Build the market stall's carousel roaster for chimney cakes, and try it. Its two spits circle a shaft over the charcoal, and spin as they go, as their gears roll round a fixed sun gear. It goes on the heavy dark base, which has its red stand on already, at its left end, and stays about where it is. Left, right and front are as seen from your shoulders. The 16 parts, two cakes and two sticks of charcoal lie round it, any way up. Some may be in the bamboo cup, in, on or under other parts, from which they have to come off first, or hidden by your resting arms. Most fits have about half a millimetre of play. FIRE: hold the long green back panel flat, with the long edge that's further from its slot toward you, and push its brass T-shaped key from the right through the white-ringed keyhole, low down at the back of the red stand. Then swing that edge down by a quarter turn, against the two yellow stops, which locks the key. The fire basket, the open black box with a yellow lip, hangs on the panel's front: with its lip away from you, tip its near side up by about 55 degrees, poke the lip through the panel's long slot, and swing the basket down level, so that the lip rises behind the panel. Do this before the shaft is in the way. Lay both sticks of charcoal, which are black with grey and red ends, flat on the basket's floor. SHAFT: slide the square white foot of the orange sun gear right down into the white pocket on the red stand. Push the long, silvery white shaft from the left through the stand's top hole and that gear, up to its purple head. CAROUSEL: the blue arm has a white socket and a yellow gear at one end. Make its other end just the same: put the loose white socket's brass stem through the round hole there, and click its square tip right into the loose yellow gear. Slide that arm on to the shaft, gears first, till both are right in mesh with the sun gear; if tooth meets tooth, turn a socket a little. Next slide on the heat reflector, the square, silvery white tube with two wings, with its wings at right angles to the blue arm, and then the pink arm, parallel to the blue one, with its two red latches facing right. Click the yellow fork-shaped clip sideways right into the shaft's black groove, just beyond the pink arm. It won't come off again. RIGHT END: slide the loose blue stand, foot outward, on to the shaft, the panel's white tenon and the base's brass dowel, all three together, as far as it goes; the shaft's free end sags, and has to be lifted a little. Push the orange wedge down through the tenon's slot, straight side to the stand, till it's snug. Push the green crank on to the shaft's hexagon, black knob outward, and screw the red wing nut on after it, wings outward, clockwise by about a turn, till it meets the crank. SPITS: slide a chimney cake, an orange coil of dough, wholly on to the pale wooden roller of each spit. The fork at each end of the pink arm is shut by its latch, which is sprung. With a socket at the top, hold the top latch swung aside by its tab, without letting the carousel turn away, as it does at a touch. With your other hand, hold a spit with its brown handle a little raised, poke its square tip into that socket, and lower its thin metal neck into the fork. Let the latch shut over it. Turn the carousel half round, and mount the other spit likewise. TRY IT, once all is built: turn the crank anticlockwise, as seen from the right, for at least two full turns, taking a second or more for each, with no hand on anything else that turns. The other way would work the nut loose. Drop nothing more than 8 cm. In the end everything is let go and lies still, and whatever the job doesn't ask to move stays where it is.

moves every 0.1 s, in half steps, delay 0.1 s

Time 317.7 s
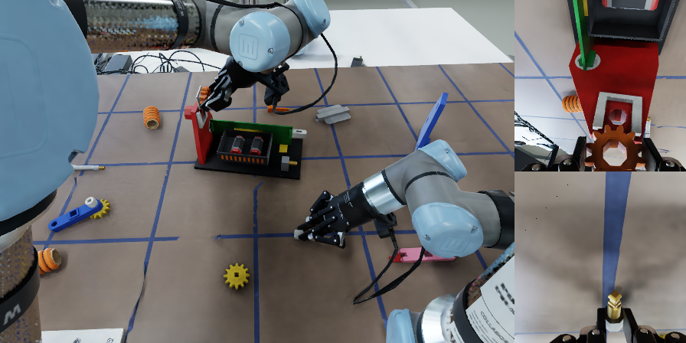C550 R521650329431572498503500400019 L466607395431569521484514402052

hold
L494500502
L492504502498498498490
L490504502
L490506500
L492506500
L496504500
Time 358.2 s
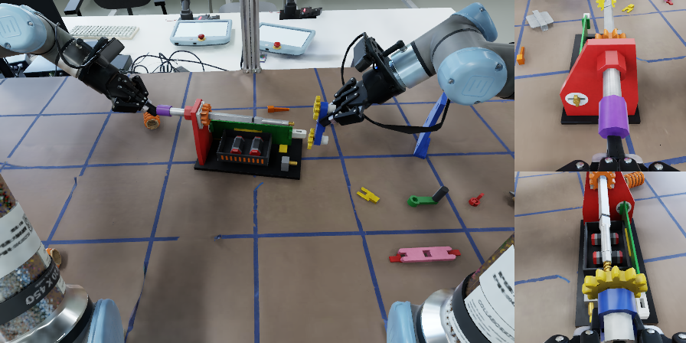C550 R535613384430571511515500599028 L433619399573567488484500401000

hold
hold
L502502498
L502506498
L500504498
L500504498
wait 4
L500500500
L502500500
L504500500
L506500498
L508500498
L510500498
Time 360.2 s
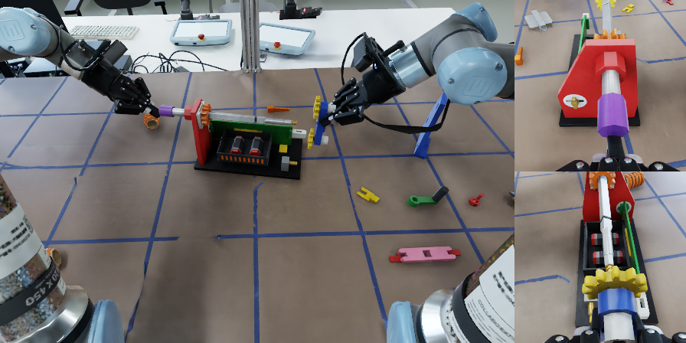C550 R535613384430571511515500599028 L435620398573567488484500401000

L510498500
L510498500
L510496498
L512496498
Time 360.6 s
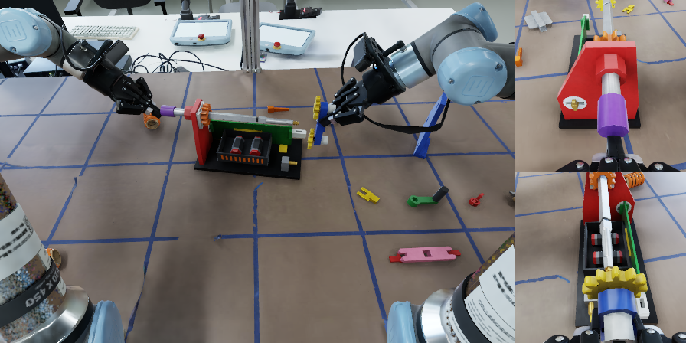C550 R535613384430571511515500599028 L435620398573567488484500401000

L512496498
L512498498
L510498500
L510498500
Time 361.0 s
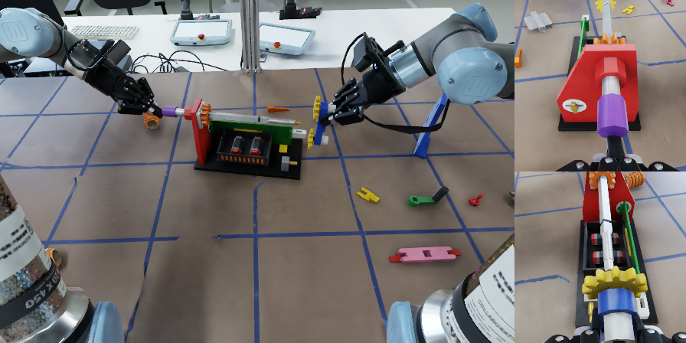C550 R535613384430571511515500599028 L437620398573567488484500401000

L510498500
L510498500
L510498498
L510498498
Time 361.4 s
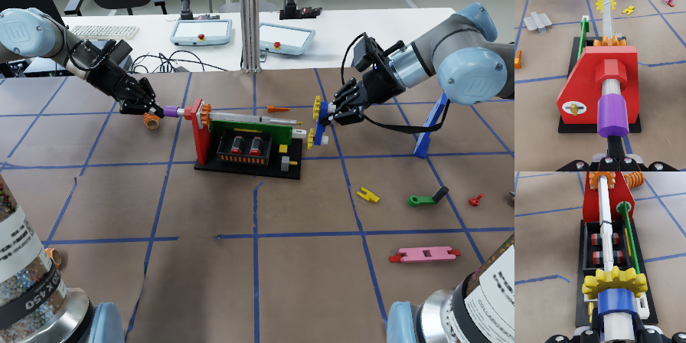C550 R535613384430571511515500599028 L437620398573567488484500401000

L510498498
L510498498
L510498498
L510498500
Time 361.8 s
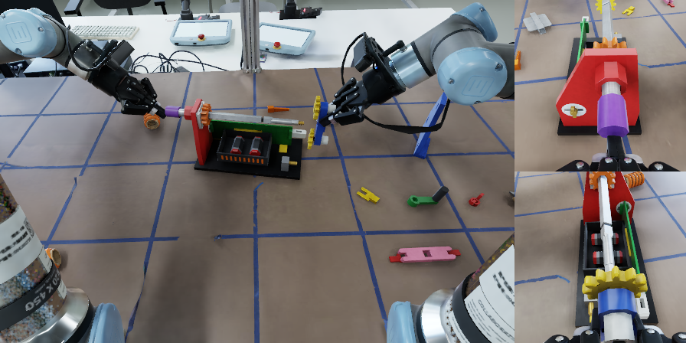C550 R535613384430571511515500599028 L438620398573567488484500401000

L510498500
L510498500
L510496498
L510496498
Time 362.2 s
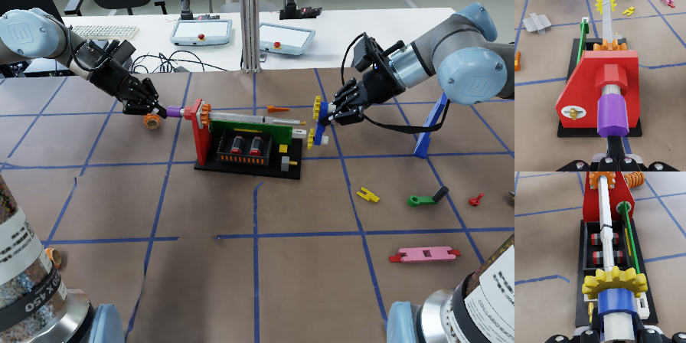C550 R535613384430571511515500599028 L440620398573567488484500401000

L510496498
L510498498
L510498500
L510498500
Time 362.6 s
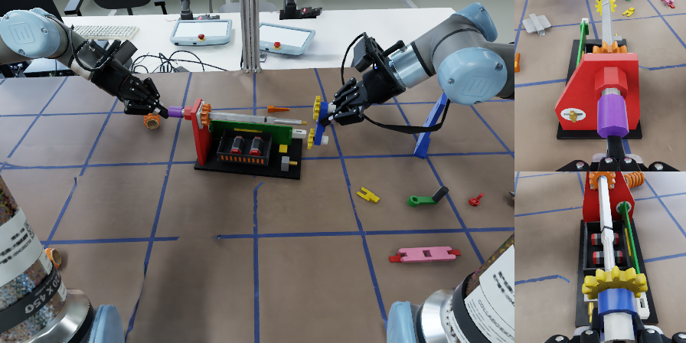C550 R535613384430571511515500599028 L440620398573567488484500401000

L510498500
L510498498
L510498498
L510498498
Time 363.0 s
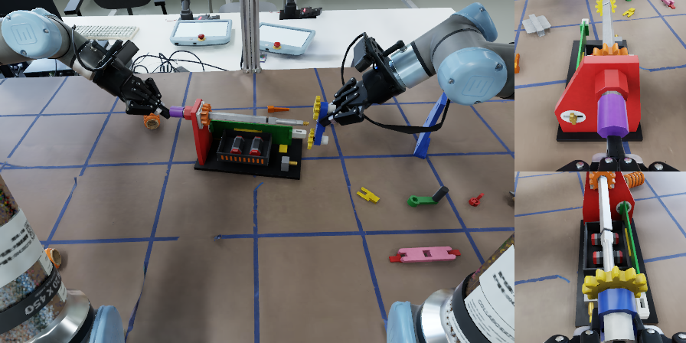C550 R535613384430571511515500599028 L441620397573567488484500401000

L508498500
L506498500
L504498500
L504498500
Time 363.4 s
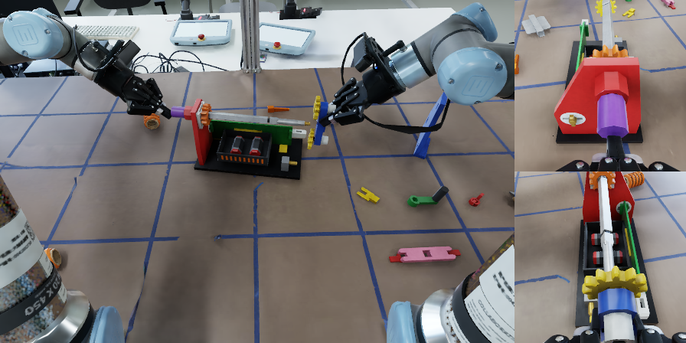C550 R535613384430571511515500599028 L442620397573567488484500401000

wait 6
R492500504492500500490
R484502506486500500490
R474502508480498502490
R464502510476498502490
R456502510474498504490
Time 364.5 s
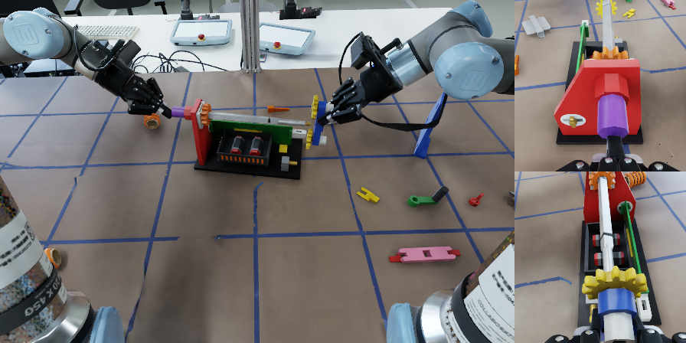C550 R533613384430571507515504599028 L443620397573567488484500401000

R452502512472500504490
R448500512472500504490
R446500512470500504490
R444500514472500504490
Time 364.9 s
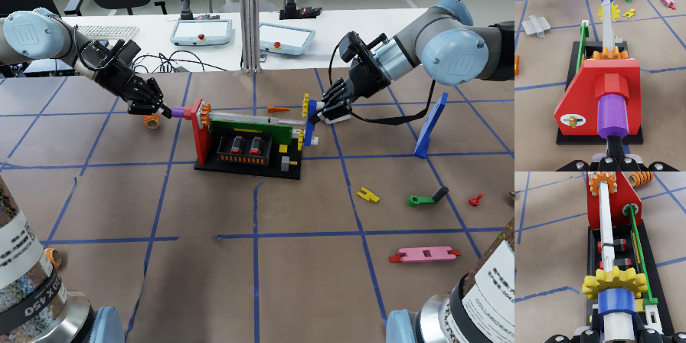C550 R528613385429570499515516598028 L443620397573567488484500401000

R442500514472500504490
R438500514474500504490
R436502513474500504490
R438502512480500504490
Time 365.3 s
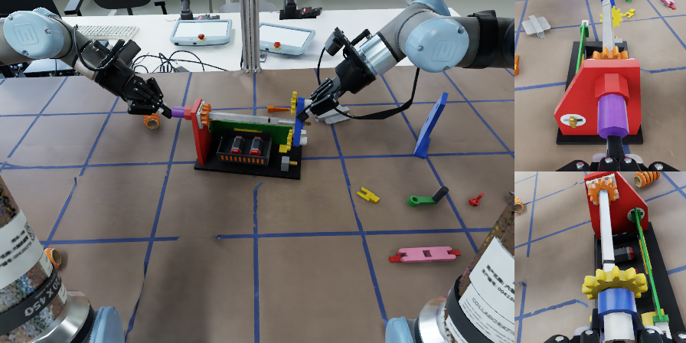C550 R520613387428569490514528595028 L443620397573567488484500401000

R442502512484500504490
R446500510490500502490
R450500510
R452500508
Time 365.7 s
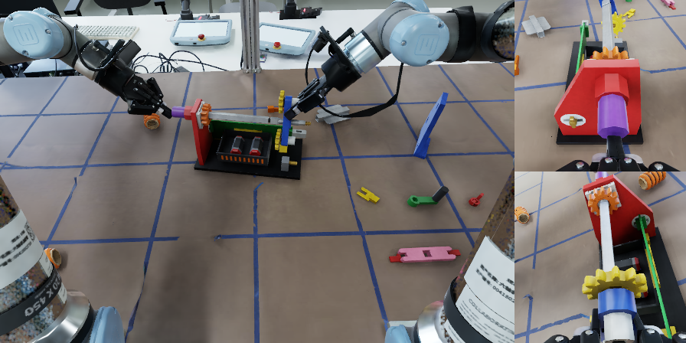C550 R514613388427567486514534593028 L443620397573567488484500401000

R452500508502500500490
R444500508510500498490
R434500507518500498490
R420500509528500496490
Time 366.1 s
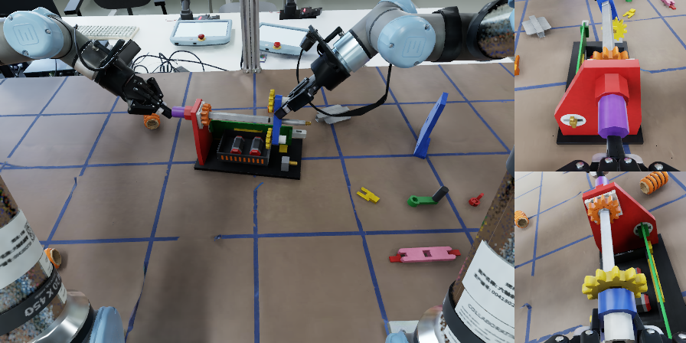C550 R508613389427567487514533593028 L443620397573567488484500401000

R410502507534500496490
R402500507538500494490
R398498507540500494490
R500500500500500500490
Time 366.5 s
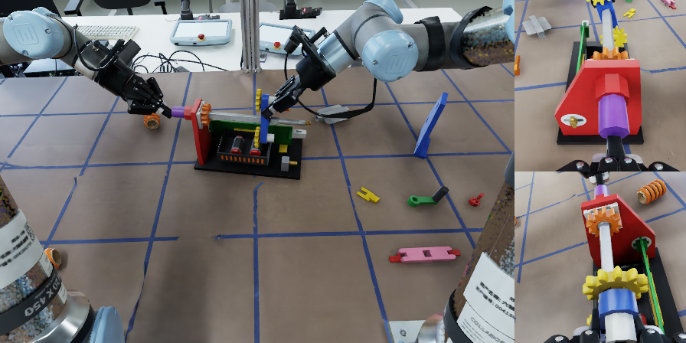C550 R501613390428569492514525596028 L443620398573567488484500401000

R500500500
R512494492
R522488488494500502490
R522490490
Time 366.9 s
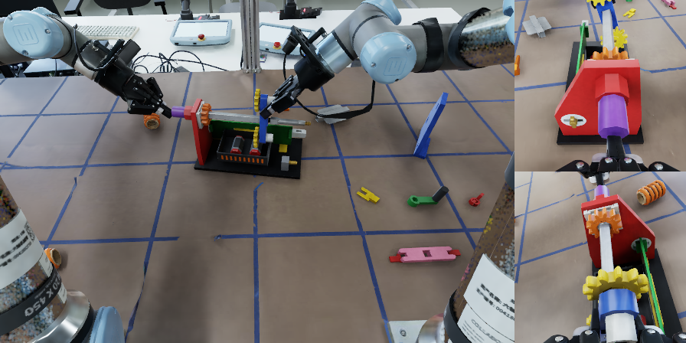C550 R501613390428569493514524596029 L442620398573567488484500401000

R516490492
R510492496
R504496498
R502496498
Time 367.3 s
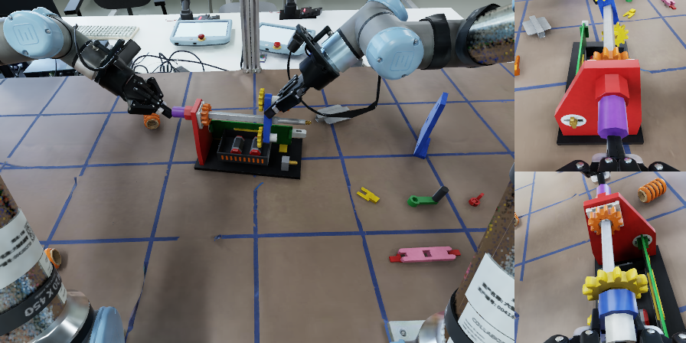C550 R503612389428569492515526596028 L443620397573567488484500401000

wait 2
L498500500
L496500500
R498498500
R496498500 L496500500
R494500500 L496500502
R492500500 L496502502
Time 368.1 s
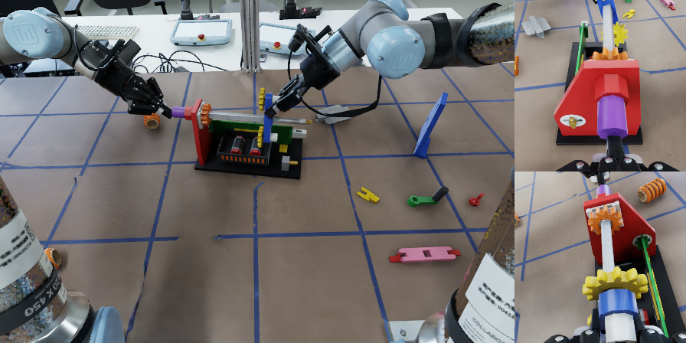C550 R503612389428569492515526595028 L443620397573567488484500401000

R490500502 L496502502
R488500502 L496502502
R488500502
R488500502
R488500502
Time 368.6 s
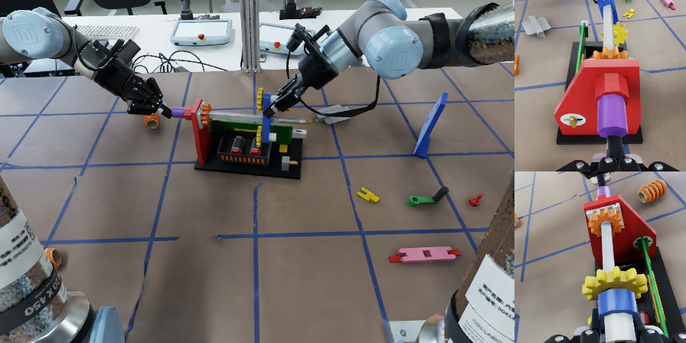C550 R502612389428569492515526596028 L442620397573567488484500401000

R490500502
R490502502
R490502502
R488502502
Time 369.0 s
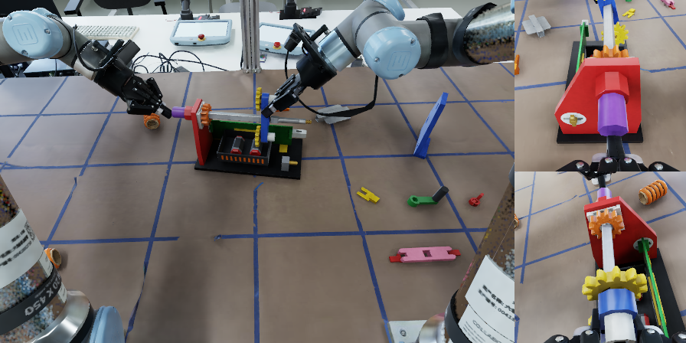C550 R501612389428569492515526596028 L442620397573567488484500401000

R488502504
R488502504
R488502504
R490502502
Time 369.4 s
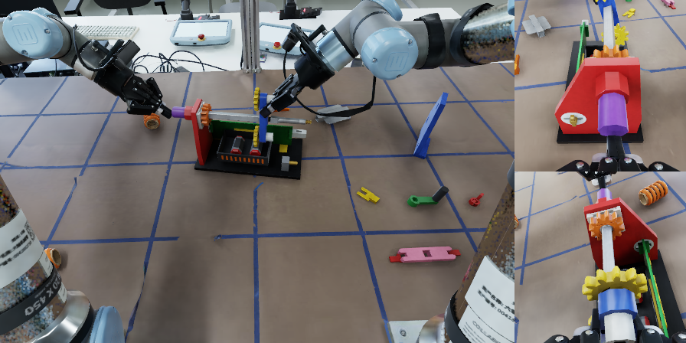C550 R500612390428569492515526596028 L442620397573567488484500401000

R492500502
R494500502
R496500502
hold
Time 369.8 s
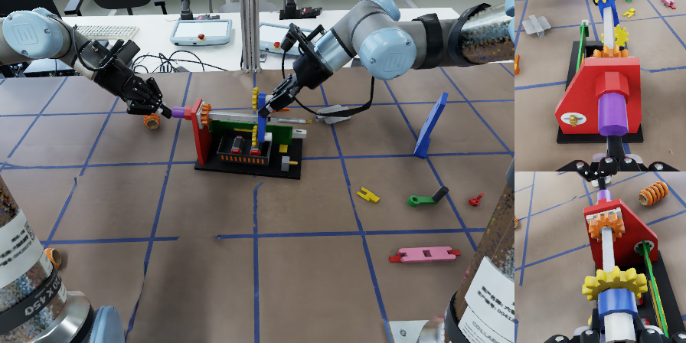C550 R499612390428569492515526596028 L442620397573567488484500401000

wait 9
R490500500506500500490
R480500502510500500490
R464502502518500498490
R452502502524498498490
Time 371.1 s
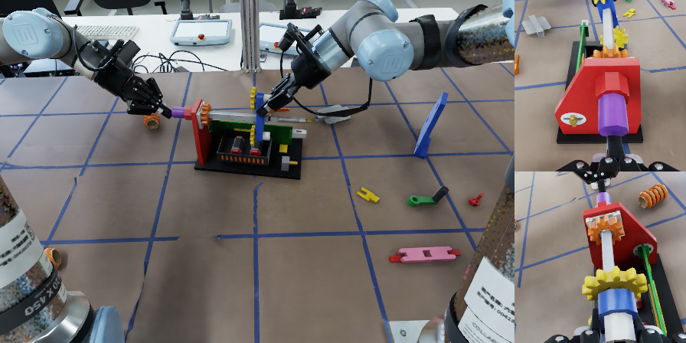C550 R498612390428569494514524596028 L442620397573567488484500401000

R440502504530498496490
R434500503534498496490
R430500503534500496490
R430500503534500496490
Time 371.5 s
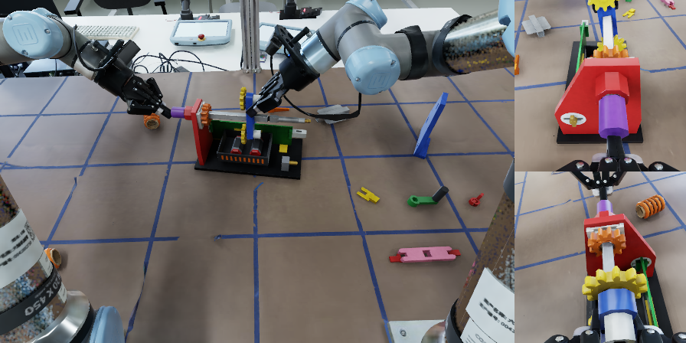C550 R490612391429570503514510598028 L442620397573567488484500401000

R432502503528500496490
R436500505524500496490
R440500506516500498490
R442500506510500498490
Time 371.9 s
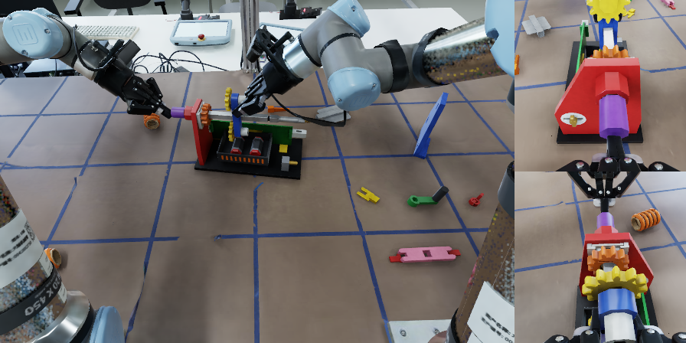C550 R483612391430571510514500599028 L442620397573567488484500401000

R448500506
R454500508
R460500506
R464500506
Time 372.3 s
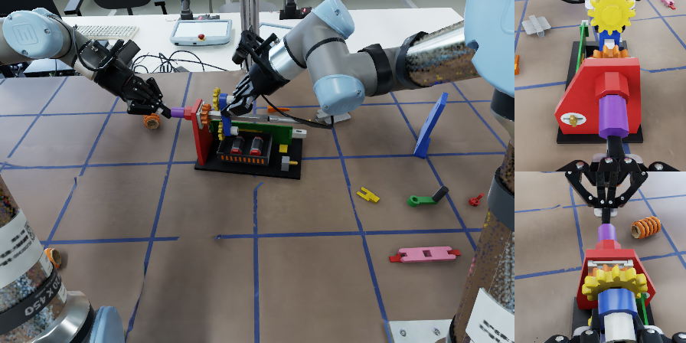C550 R476612392430571512514497599028 L442620397573567488484500401000

R474500504
R484500504
R490500502
R496500502
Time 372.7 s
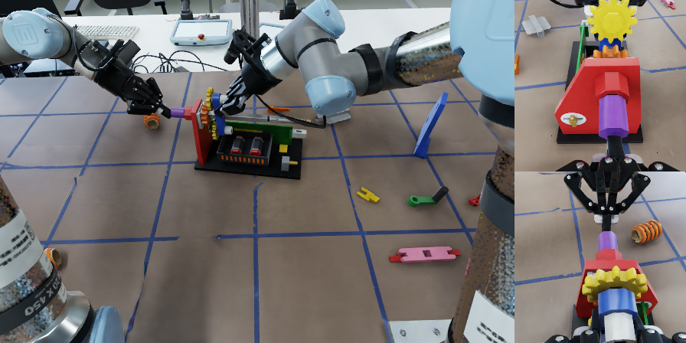C550 R473612392430571512514497599028 L442620397573567488484500401000

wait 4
R496500500 L502500500
R490500502
R486500502498500502490
R482498502
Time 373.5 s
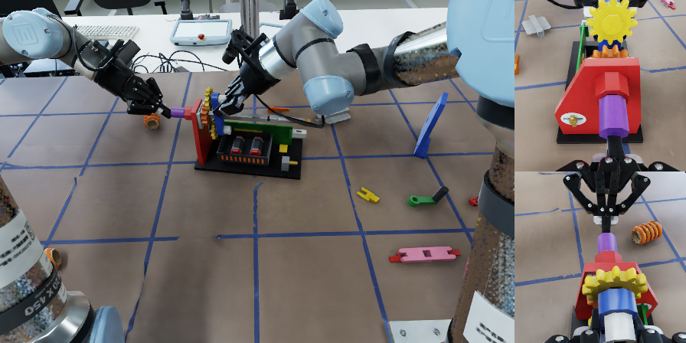C550 R472612393430571512514496599028 L442620397573567488484500401000

R480498502
R480498502
R486498500
R490498500
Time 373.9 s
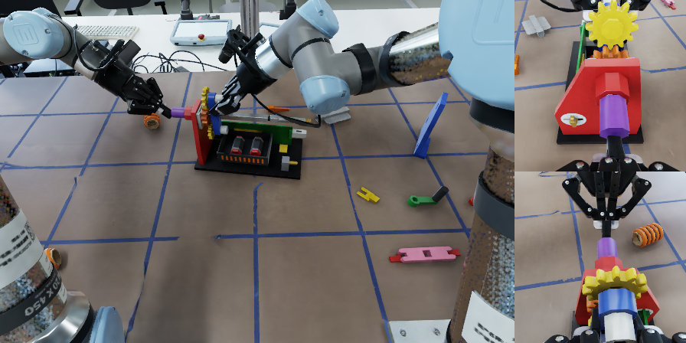C550 R470612393430571512514497599028 L442620397573567488484500401000

R494498500
hold
hold
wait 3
R500500500500502500514
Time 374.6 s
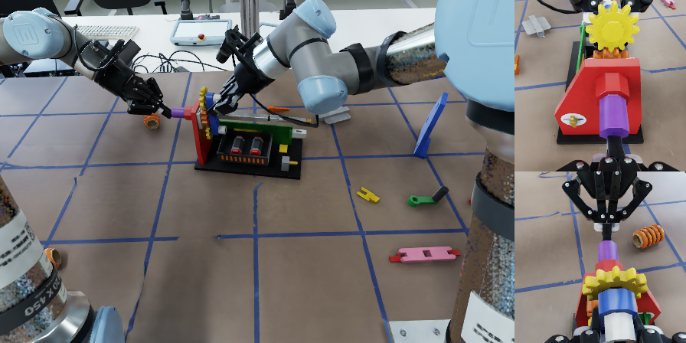C550 R469612393430570512514497599028 L442620397573567488484500401000

R500498500500502500514
R500498500500500500514
R502498500500500500514
R502502498500500500511
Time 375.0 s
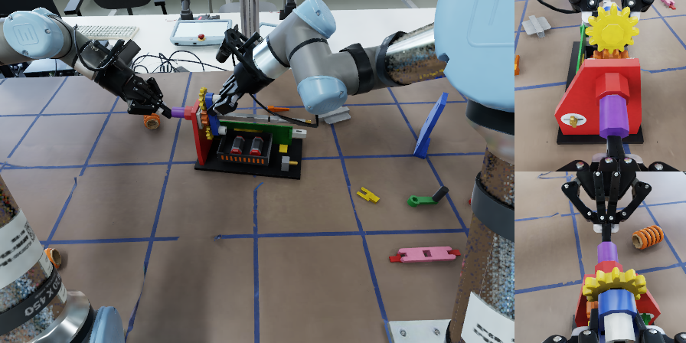C550 R469612393430570512515497599037 L442620397573567488484500401000

hold
R516490496
R528478494
R550454492
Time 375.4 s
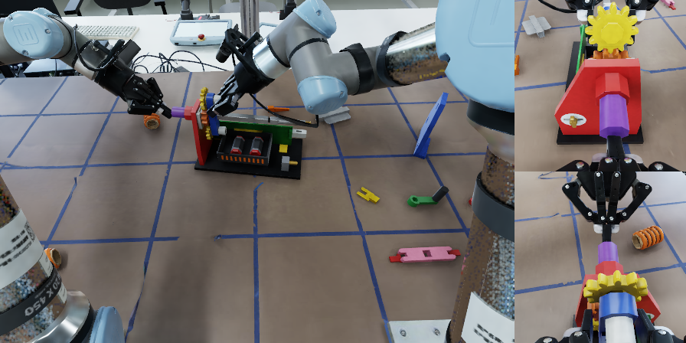C550 R469611393430570512514497599042 L442620397573567488484500401000

R566436489
R578436493500498498540
R586444499500496496540
R602476519500492490540
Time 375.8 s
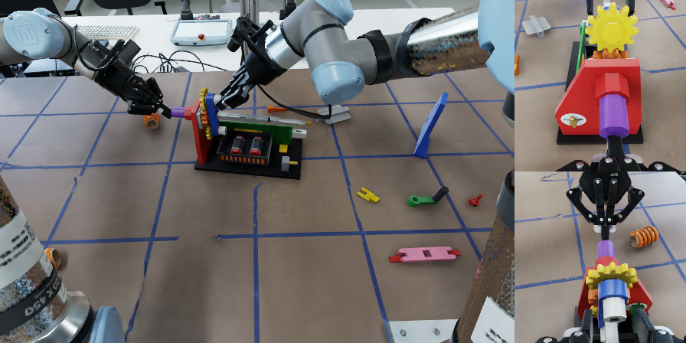C550 R476605392430570512514497599042 L442620397573567488484500401000

R614506539500486484540
R636534563500480478531
R653554581502476474516
R665568591502472470505
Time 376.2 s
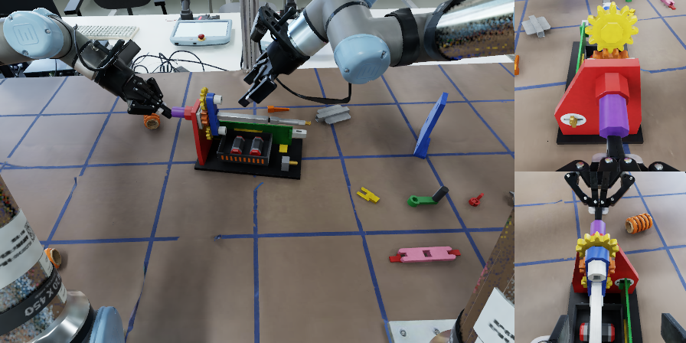C550 R492604397435575508508496600082 L442620397573567488484500401000

R675578597500470468505
R679580599500470468500
R681582601500468466500
R681584601500468466500
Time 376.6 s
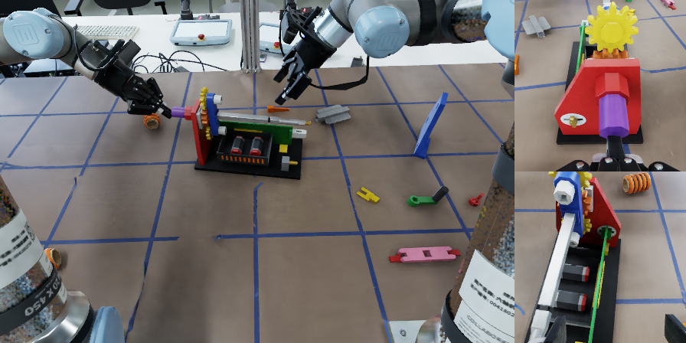C550 R510612408443582502497495600087 L442620397573567488484500401000

R681584601500468466500
R681584601500468466500
R679584601500470466500
R671582595500470468500
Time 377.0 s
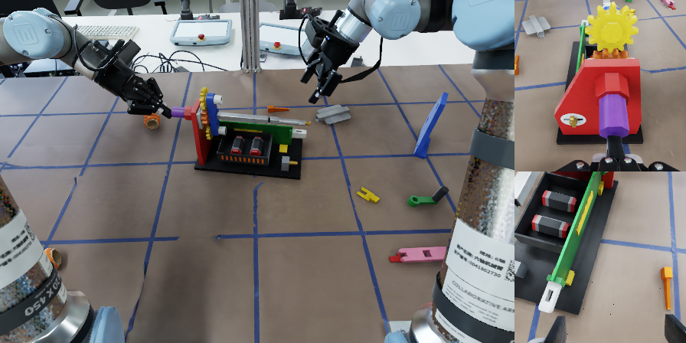C550 R532622420456590496483496598087 L442620397573567488484500401000

R663578591500472470500
R639568577500476474500
R617558565500480478500
R594546553500484482500
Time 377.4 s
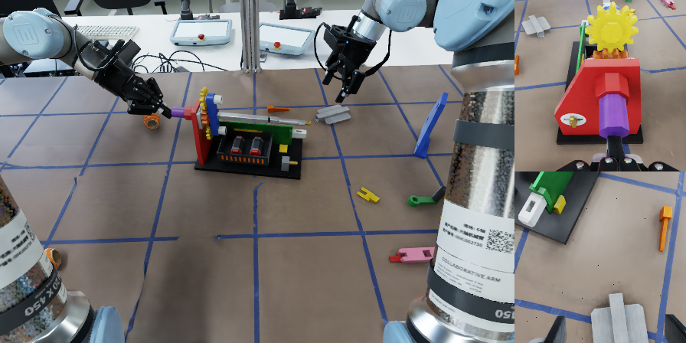C550 R551630431468594492471498596087 L442620397573567488484500401000

R576538543500486486500
R552528528500490490500
R534520518500494494500
R518514510
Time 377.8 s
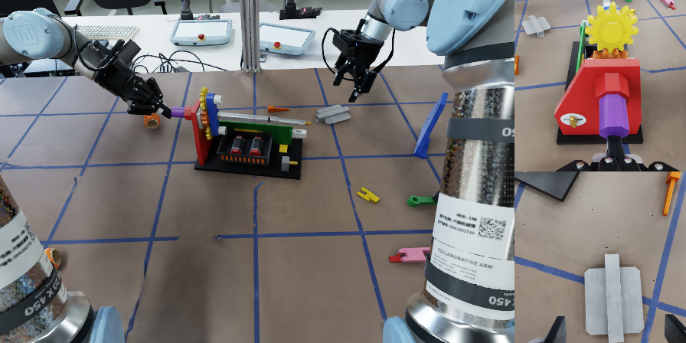C550 R560635436474596491465500594087 L442620397573567488484500401000

R510510504
R506508502
R504506502
R502504502
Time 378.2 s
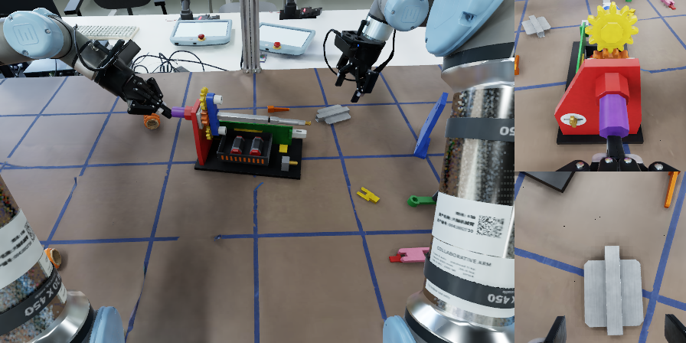C550 R562636437476597491464500593087 L442620397573567488484500401000

hold
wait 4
R492518498
R484538500
R476562500502502498500
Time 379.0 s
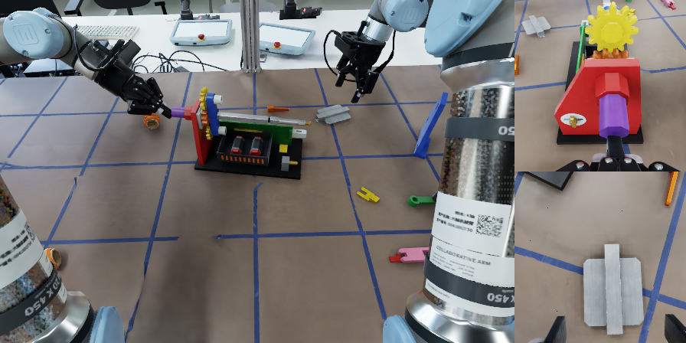C550 R562637438476597491464500593087 L442620397573567488484500401000

R470582498
R470586498
R474586496
R478574496
